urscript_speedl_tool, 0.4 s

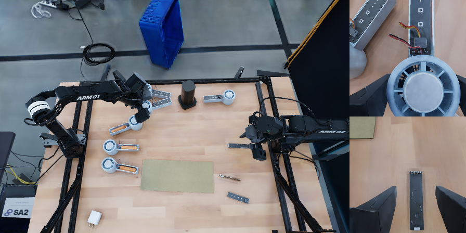R 293 961 327, -62 78 2, 4 1 100, 39. L -139 959 497, 44 89 15, 34 -1 -94, 59. Camera 1035, 0 91 42, 100 0 0

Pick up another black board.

speedl(in_tool([0.000, 0.000, 0.000, 0.00, 0.00, 0.00]), a=5) # right
rq_move(128) # right
speedl(in_tool([-0.039, 0.000, 0.070, 0.00, 0.00, -0.01]), a=5) # left
rq_move(107) # left
